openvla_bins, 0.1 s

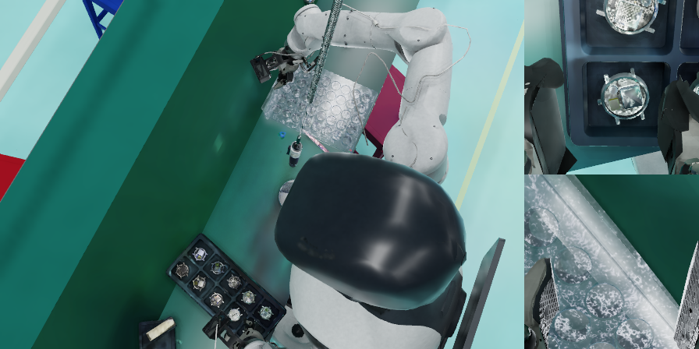R 32 -297 1363, -43 39 82, -41 -89 20, 59. L -61 432 1215, -29 -3 96, 65 -74 17, 42. Camera 1372, 0 -23 -97

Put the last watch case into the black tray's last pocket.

128 128 128 128 128 128 128 127 128 128 128 128 128 88
